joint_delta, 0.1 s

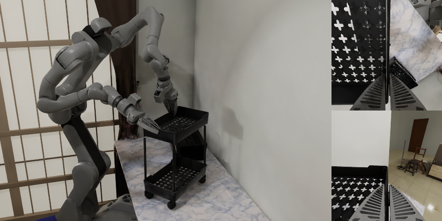R joints -95 -5 -19 -158 2 -43 -34, 432 -227 417, 90 -23 -38, -25 -97 2, 10. L joints -76 -8 128 -100 -74 63 -42, 415 62 400, 10 38 -92, -97 25 0, 9. Camera 972 -1612 1061, -32 88 -34, 94 34 0

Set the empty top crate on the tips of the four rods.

R497498503509499510502490 L507500499500497503509491
